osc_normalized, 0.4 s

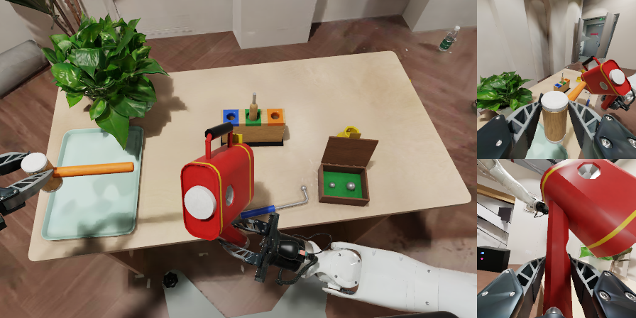R 279 68 147, 30 93 22, 93 -34 14, 33. L 363 376 348, 59 -74 -32, -78 -63 0, 38. Camera 93 63 817, 48 -4 -88, -8 -100 0

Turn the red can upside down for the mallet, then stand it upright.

[-0.111, 0.119, -0.127, 0.297, 0.502, 0.165, 1.00, 0.000, 0.000, 0.000, 0.000, 0.000, 0.000, 1.00]
